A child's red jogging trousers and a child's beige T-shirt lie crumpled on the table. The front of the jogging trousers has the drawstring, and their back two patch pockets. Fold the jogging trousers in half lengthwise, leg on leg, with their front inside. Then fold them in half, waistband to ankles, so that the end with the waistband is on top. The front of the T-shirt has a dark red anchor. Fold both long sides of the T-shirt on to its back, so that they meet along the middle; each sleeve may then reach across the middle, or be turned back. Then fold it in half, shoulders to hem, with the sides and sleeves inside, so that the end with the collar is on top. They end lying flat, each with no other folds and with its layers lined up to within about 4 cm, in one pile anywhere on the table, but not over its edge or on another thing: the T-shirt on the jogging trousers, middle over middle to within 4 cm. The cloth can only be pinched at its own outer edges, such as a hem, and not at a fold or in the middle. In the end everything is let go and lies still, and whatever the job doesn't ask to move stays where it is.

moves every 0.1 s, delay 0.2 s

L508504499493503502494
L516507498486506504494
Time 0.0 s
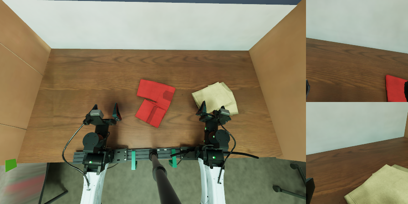C571 R584649295522509597597512477099 L448648294499509600599486502099

L521504497483508506489
L520492497486507507492
L519491498486507508489
L519493499486507508493
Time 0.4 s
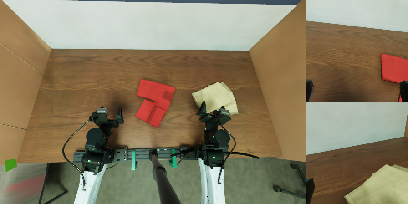C571 R584649295522509597597512477099 L454656292507529595599489496088

L519494500485507508489
L519494500485507507492
L520494501485506507489
L521494501486507506493
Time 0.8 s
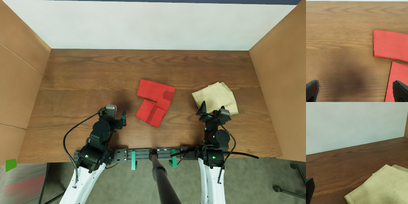C571 R584649295522509597597512477099 L462659290513551585599497487074

L522494501485506505489
L522495502485506504492
L524494503485506504489
L525496502485507503493
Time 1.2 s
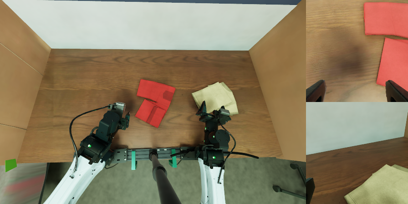C571 R584649295522509597597512477099 L468662288514571569597503477060

L528496502484508503489
L529496502484508502492
L529496502485508501489
L526497502487507500493
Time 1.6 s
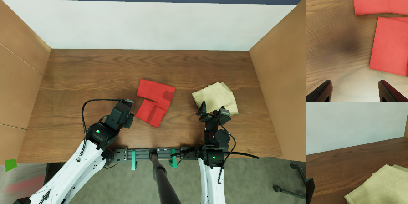C571 R584649295522509597597512477099 L474665287511586550595506469047

L524494502490506499500
L518493503494504498500
L516493503496504498492
L516494503495504499492
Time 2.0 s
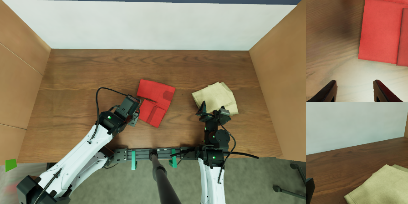C571 R584649295522509597597512477099 L479667286509594534593504462038

L517495503494504500500
L517496504494504500500
L516495503495504499500
L515494504496504498500
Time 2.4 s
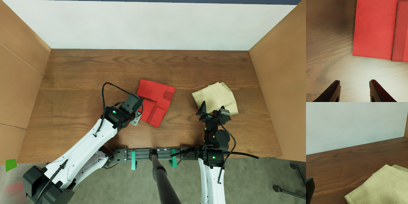C571 R584649295522509597597512477099 L482668285508596526591503460031

L513494504498504498500
L511493504500503498500
L509493504501502498500
L508493504501502498500
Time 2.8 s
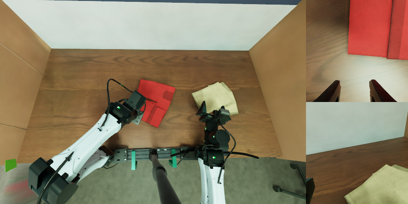C571 R584649295522509597597512477099 L484668285507598520591502458031

L508493505501502498500
L508493505502502498500
L506495503
L504497502
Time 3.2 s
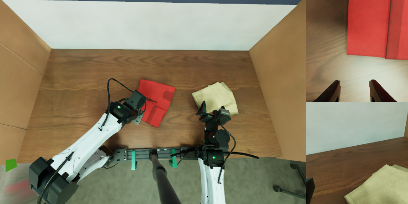C571 R584649295522509597597512477099 L485668285508598520590501457031

L502498502
L502498502
L501500501
hold
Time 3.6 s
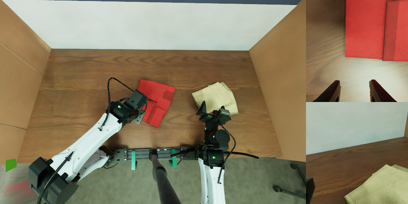C571 R584649295522509597597512477099 L486667286509597521590501456031

L512509499
L521516498
L522521495
L510518494498496502500
L505517495498495502500
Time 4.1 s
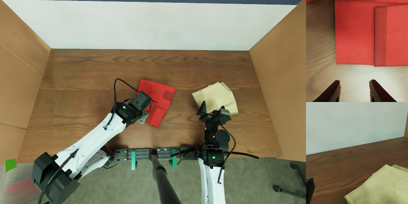C571 R584649295522509597597512477099 L492668286513597522588500452031

L503517496498495503500
L503519495498495503500
L502518495499496504500
L500515495499496503500
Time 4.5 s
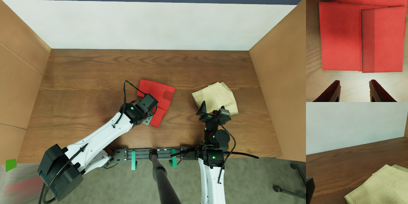C571 R584649295522509597597512477099 L498672285514597521588498452031

L497515495499496504500
L496515496499496504500
L496515496499496504500
L496515496499496504500
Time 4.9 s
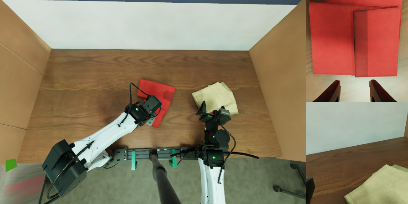C571 R584649295522509597597512477099 L501674285514597521588498452031

L494513496499496504500
L492511496499496504500
L491509497499496504500
L490509497500497504500
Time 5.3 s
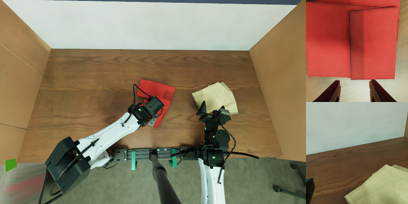C571 R584649295522509597597512477099 L503676285513597521588498453031

L490509497500497503500
L490509497500497503500
L492507498499498503500
L495503499
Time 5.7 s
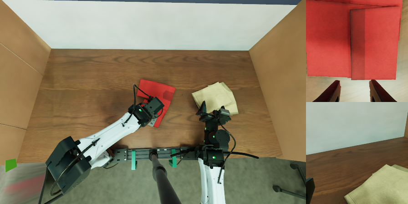C571 R584649295522509597597512477099 L502677284512597521589499454031

L497502500
L497502499
L497502499
L498501499
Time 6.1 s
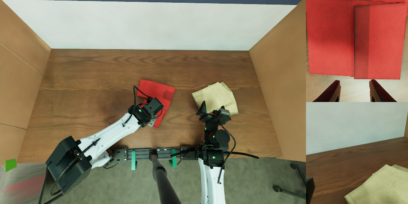C571 R584649295522509597597512477099 L501678284511597521589500455031

hold
hold
hold
hold
L501511501
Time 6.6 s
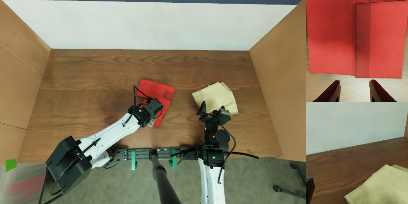C571 R584649295522509597597512477099 L501678284510597521589500455031

L502521502500499500500
L502527502
L501525501
L501520502
L501512502
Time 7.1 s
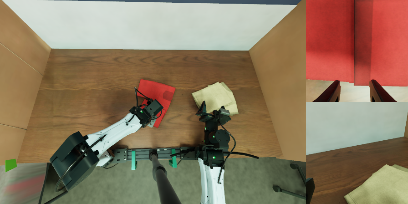C571 R584649295522509597597512477099 L501684284510597520589501455031

L501510502
L502509502501499499500
L501510502
L500510501
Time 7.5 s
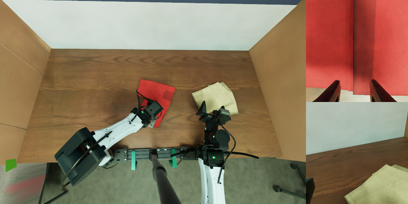C571 R584649295522509597597512477099 L501689284510597520590501455031

L501509502
L502509502500498500500
L501508502
L501505502
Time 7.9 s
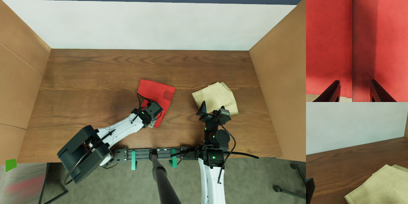C571 R584649295522509597597512477099 L502692284510597520590500456031

L501502502
L502500502
L502500502
L501500502
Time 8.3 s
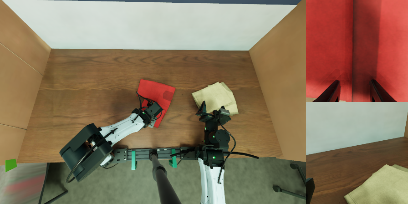C571 R584649295522509597597512477099 L501693284509598520590501457031

L501500502
hold
hold
L500500501501500500470
L500500500501500500470
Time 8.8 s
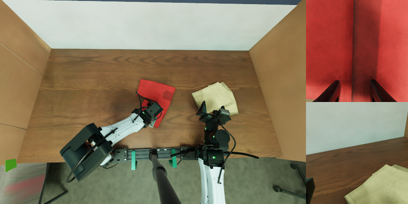C571 R584649295522509597597512477099 L502694285509597520590501457031

L500500500500500500490
L499500500500500500490
L500500500500500500490
hold
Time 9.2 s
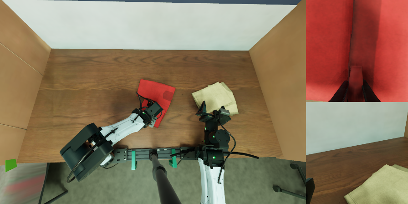C571 R584649295522509597597512477099 L502694285509597521591501458012

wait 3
L499477500498500496490
L499453501496500492490
L506430506497500485490
L517415515500501479490
L516414515499500476490
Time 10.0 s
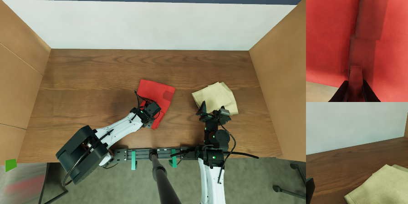C571 R584649295522509597597512477099 L497689282506599515591501460012

L513418513497498474490
L512418512496497472490
L513416510495497471490
L514414510496497471490
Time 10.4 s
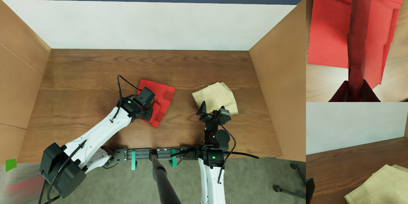C571 R584649295522509597597512477099 L498666287523597512592482466012

L515413510496497470490
L515413511496497470490
L516415512496497470490
L517424513494494472490
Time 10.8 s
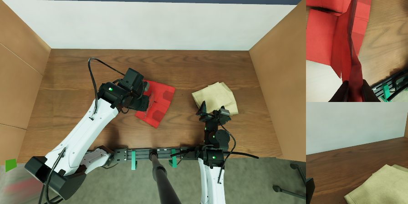C571 R584649295522509597597512477099 L499642291544589508588458477012

L517432511493492473490
L517435511492490473490
L516435511491489473490
L516435512490489473490
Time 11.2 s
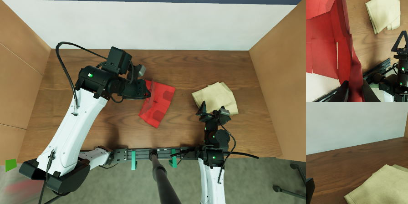C571 R584649295522509597597512477099 L502621297564576510577438487012

L516436513489488474490
L516436514489488474490
L515435514489488474490
L513436513488488474490
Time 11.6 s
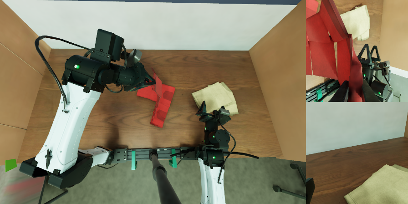C571 R584649295522509597597512477099 L507604304578561516562421503012

L512436513487488474490
L511438512487488475490
L511439512486489476490
L507457504488493483490
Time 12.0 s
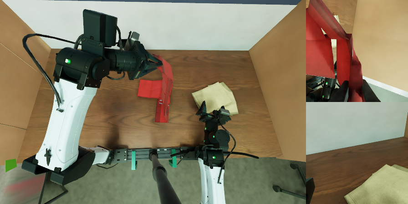C571 R584649295522509597597512477099 L511587312587542525539410516012

L504474497491497489490
L502485494495500494490
L502486494499502496490
L501487494502503497490
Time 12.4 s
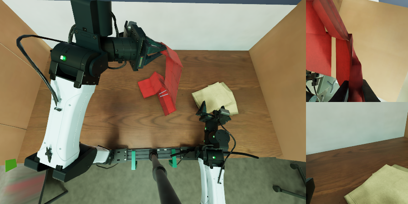C571 R584649295522509597597512477099 L513577316589533531523408530012

L501487493503503497490
L501489492502503497490
L501490493502502498490
L500492494
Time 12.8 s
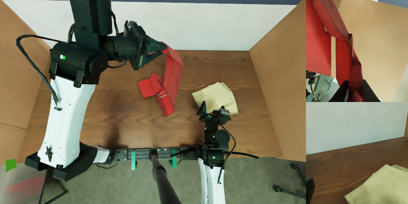C571 R584649295522509597597512477099 L513576316590531530522408531012

L500494496
L499497498
L499498498
L499498498
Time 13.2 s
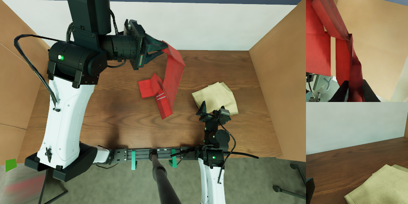C571 R584649295522509597597512477099 L513574315591530529521407530012

L499498498
L499498498
L499498498
L499498498
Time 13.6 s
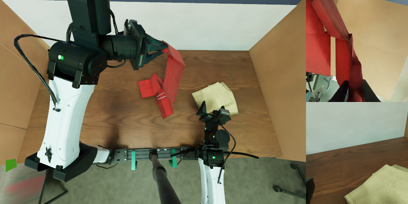C571 R584649295522509597597512477099 L513574315591530529521407530012

L500499499
hold
hold
L500502502
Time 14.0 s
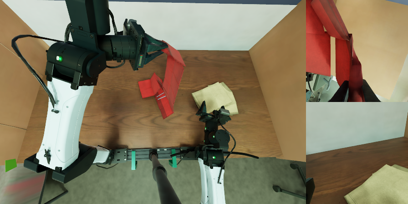C571 R584649295522509597597512477099 L513573314591529529520407530012

L500501501
L500502501
L500501501
hold
L500502501
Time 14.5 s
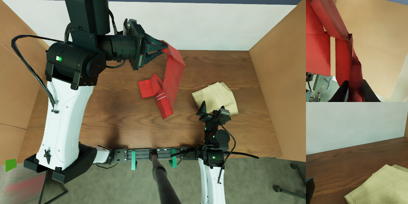C571 R584649295522509597597512477099 L513573314591529529520407529012

L500502501
L500502501
L500502501
L492483500501498496490
L485464499501496491490
L480446497502495486490
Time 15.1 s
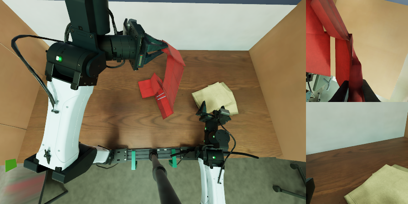C571 R584649295522509597597512477099 L513573314591529530520407529012

L477438495502496483490
L478440493501497482490
L478443493500497481490
L486464493497499486490
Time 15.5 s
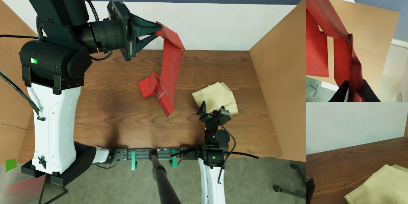C571 R584649295522509597597512477099 L507557315592514538506403522012

L492483493494501492490
L497494494494502496490
L498497498496501498490
L498498499
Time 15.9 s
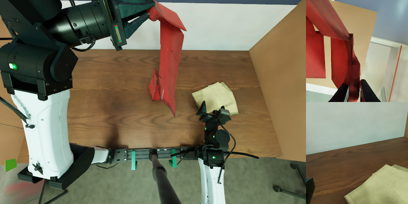C571 R584649295522509597597512477099 L503545314592502540493403521012

L498498500
hold
hold
L500501502
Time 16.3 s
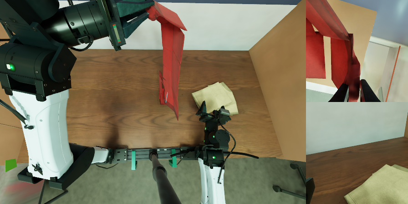C571 R584649295522509597597512477099 L502545313592501540491403523012

L500502503
L501503504
L501504505
L501504504
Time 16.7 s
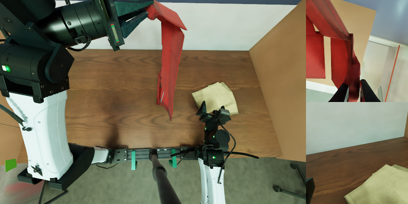C571 R584649295522509597597512477099 L502544312592501539491403523012

L501503504
L501502503
L500502502
hold
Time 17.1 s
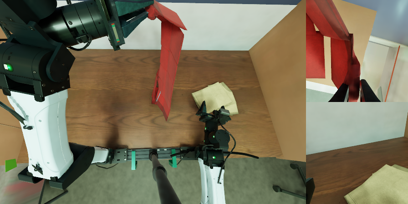C571 R584649295522509597597512477099 L502544313592501539491403524012

hold
hold
hold
hold
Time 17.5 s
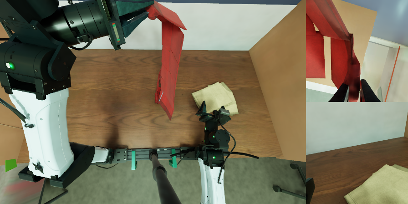C571 R584649295522509597597512477099 L502545314592501539491403524012

hold
hold
hold
hold
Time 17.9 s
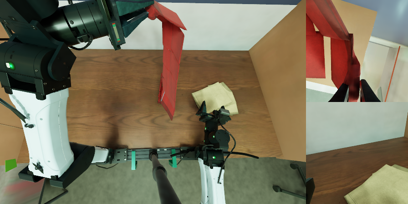C571 R584649295522509597597512477099 L502545314592501539491403524012

hold
hold
L500499498
L500498498
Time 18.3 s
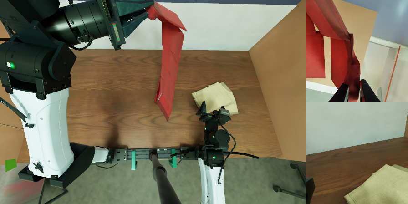C571 R584649295522509597597512477099 L502545314592502539491403524012

L500498498
L500497498
L500498498
L500498498
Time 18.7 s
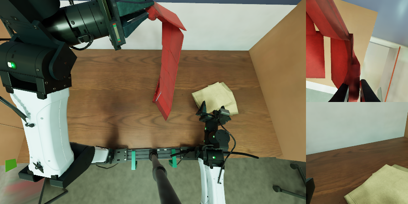C571 R584649295522509597597512477099 L502545314592502539491403525012

L500498498
L500498498
L500498498
L500498499
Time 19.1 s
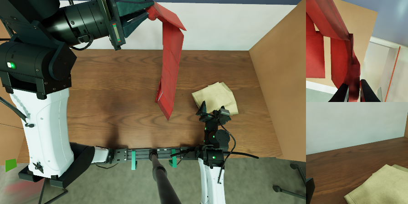C571 R584649295522509597597512477099 L502545314592502539491403525012

L500499499
hold
hold
hold
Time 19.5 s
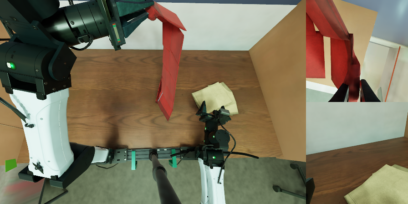C571 R584649295522509597597512477099 L502545314592502539491403524012

hold
hold
hold
hold
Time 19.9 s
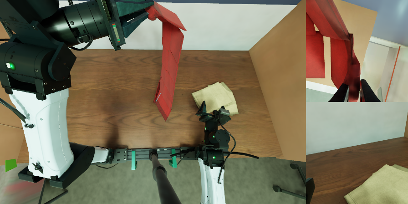C571 R584649295522509597597512477099 L502545314592502539491403524012

hold
hold
hold
hold
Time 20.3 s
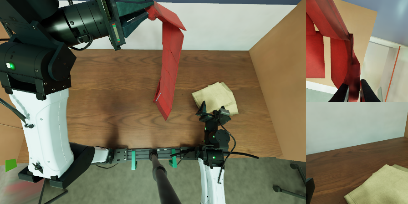C571 R584649295522509597597512477099 L502545314592502539491403524012

hold
hold
hold
hold
